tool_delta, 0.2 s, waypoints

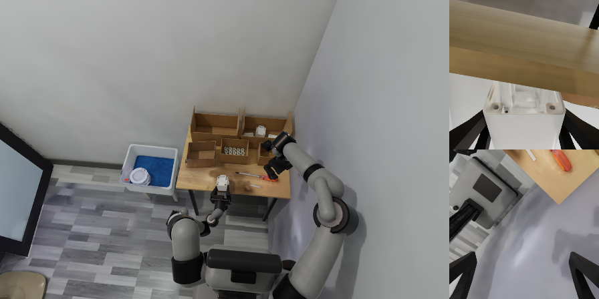R 236 915 458, 0 100 -2, 81 2 59, 89. L 3 1235 527, 13 -3 99, -97 19 13, 57. Camera 1277, 1 85 53, 100 -1 0

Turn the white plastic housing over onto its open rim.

L500498506499494509459
